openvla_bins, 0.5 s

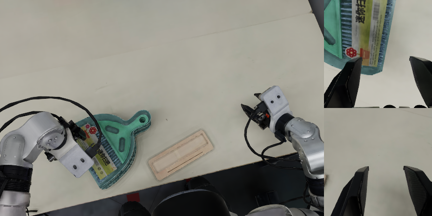R 228 -17 874, -51 -46 73, 79 -59 17, 42. L -208 90 794, 6 31 95, -74 66 -17, 57. Camera 937, 0 -27 -96

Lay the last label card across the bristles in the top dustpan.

128 128 128 128 128 128 132 106 126 122 128 119 100 174
